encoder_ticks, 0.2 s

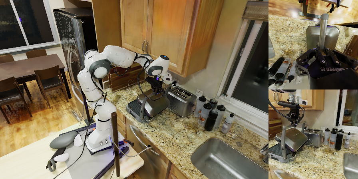R joints 11 -17 -24 -133 6 117 -18, 457 -69 339, 2 19 -98, -7 98 19, 22. Camera -319 -803 1060, 51 67 -55, 80 -60 0
2177,1860,1777,540,2113,3380,1843,22

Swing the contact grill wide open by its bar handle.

2165,1964,1678,614,2222,3311,1678,0
